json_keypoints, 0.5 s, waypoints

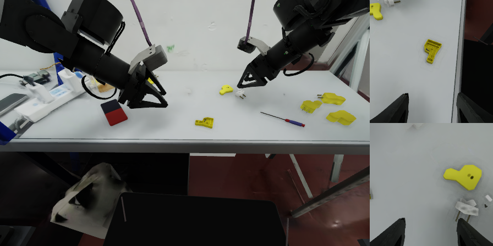R 406 -159 91, 28 50 -82, 82 -57 -6, 48. L 294 75 113, 12 -75 -65, -98 -19 5, 46. Camera -6 4 338, 69 3 -72, 3 -100 -2
{"right": {"points": [371.7, -218.9, 189.4, 377.7, -139.7, 93.2, 433.4, -178.0, 89.0]}, "left": {"points": [280.2, 164.8, 190.8, 262.1, 68.4, 114.3, 326.3, 81.1, 111.1]}}

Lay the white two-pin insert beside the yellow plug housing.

{"right": {"points": [406.8, -208.8, 172.9, 418.0, -155.3, 59.7, 460.0, -217.7, 59.3]}, "left": {"points": [237.5, 220.5, 228.5, 239.1, 130.4, 137.1, 312.3, 184.4, 130.7]}}
